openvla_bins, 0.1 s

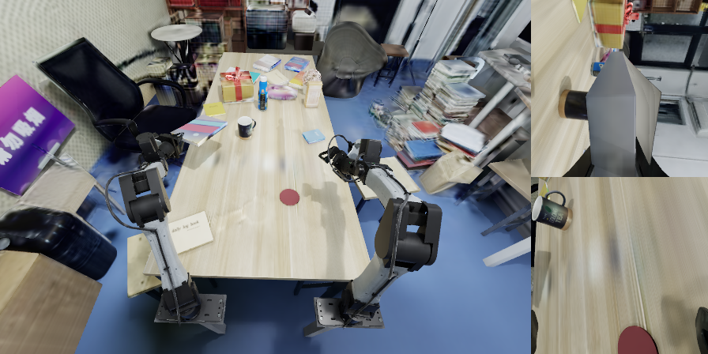R 253 -58 860, -45 -20 87, 69 55 48, 98. L -367 -177 946, 35 -63 69, 0 -74 -67, 18. Camera 802, 3 -64 -77

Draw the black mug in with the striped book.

128 128 128 128 128 128 255 138 123 131 126 124 125 0
